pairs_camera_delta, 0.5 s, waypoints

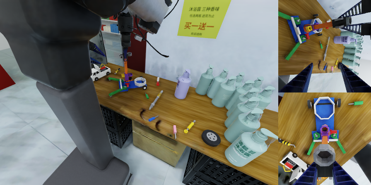R -93 -244 813, -1 76 65, 18 64 -75, 28. L -225 -201 723, 79 32 53, 61 -56 -56, 59. Camera 585, 1 -77 -64

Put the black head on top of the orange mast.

R: position x=+0 y=+13 z=+10 rotation rx=-0.2 ry=+0.0 rz=+0.0 grip=-28 | L: rotation rx=-0.1 ry=-0.1 rz=+0.0 grip=+1
